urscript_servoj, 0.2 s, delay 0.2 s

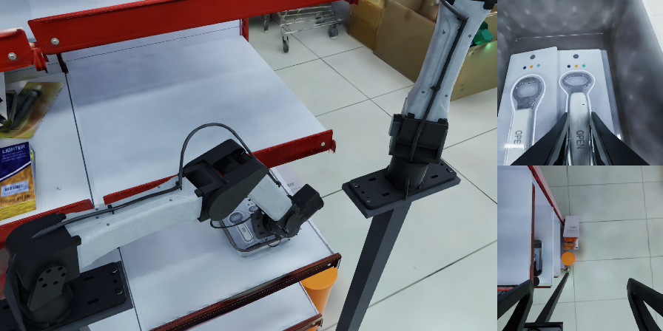R joints -40 91 111 -88 -17 -37, 276 -481 647, 46 0 -89, 0 -100 0, 98. L joints -74 192 132 -12 -42 -65, 250 -149 34, 71 -2 -71, -4 -100 -1, 24. Camera -377 169 915, 66 -29 -70, -40 -92 0
servoj([-0.7053, 1.5859, 1.9289, -1.5347, -0.3022, -0.6500]) # right
rq_move(0) # right
servoj([-1.2915, 3.3529, 2.2995, -0.2181, -0.7380, -1.1285]) # left
rq_move(194) # left

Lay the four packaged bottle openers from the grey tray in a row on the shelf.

servoj([-1.3399, 3.1095, 2.0663, -0.2756, -0.7738, -1.1913]) # left
rq_move(233) # left
